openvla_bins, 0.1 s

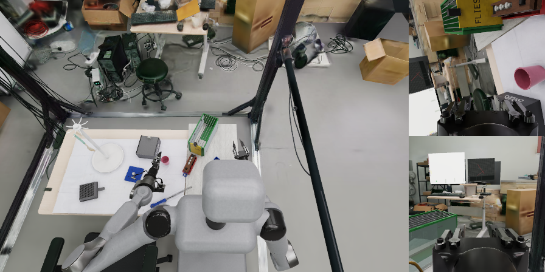R 198 30 1338, -23 -81 53, 97 -21 10, 40. L -263 115 1303, 14 -61 78, -24 75 62, 41. Camera 1365, -1 -47 -88

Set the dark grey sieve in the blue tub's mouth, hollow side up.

128 128 128 128 128 128 117 128 128 128 130 116 145 115
